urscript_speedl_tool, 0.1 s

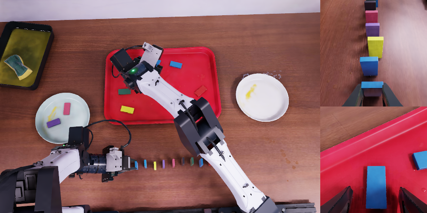R -23 881 506, 32 68 66, 90 1 -45, 45. L -86 861 139, 86 51 5, 5 2 -100, 19. Camera 902, 0 93 36, 100 0 0

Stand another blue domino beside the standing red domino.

speedl(in_tool([-0.008, 0.004, 0.005, -0.01, -0.03, -0.01]), a=5) # right
rq_move(150) # right
speedl(in_tool([0.000, 0.000, 0.000, -0.03, -0.01, -0.05]), a=5) # left
rq_move(112) # left
